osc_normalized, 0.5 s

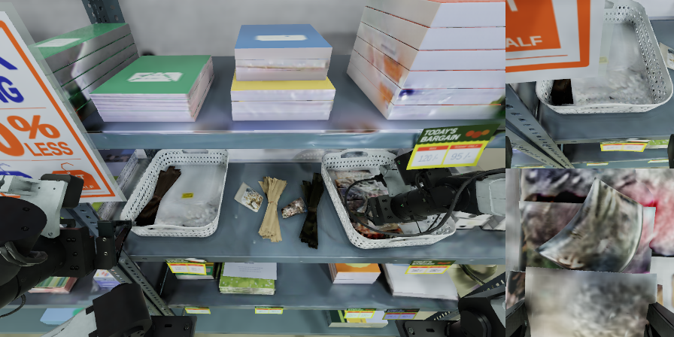R 273 -252 57, 47 6 -88, 13 -99 0, 70. L 110 347 235, 83 -3 -55, -3 -100 1, 97. Camera -99 77 550, 75 2 -67, 2 -100 -2

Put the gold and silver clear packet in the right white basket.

[0.008, 0.002, 0.024, 0.003, -0.022, 0.000, -0.81, 0.000, 0.000, 0.000, 0.000, 0.000, 0.000, -0.99]
